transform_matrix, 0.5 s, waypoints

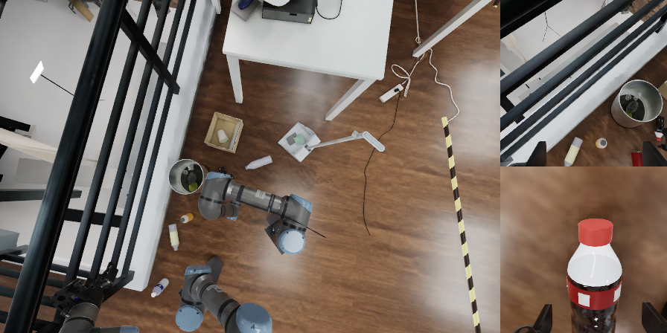R 495 -154 62, 33 -8 -94, 23 97 0, 82. L 374 338 976, 49 0 -87, 0 -100 0, 88. Camera 302 -260 1837, 8 -6 -99, -58 -82 0
right matrix: -0.914 0.234 0.332 0.495 0.221 0.972 -0.078 -0.154 -0.341 0.002 -0.940 0.062; gripper: 0.082
left matrix: 0.871 0.002 0.491 0.374 0.004 -1.000 -0.003 0.338 0.491 0.004 -0.871 0.976; gripper: 0.088

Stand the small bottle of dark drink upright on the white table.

right matrix: -0.914 0.236 0.328 0.512 0.223 0.972 -0.078 -0.160 -0.338 0.002 -0.941 0.017
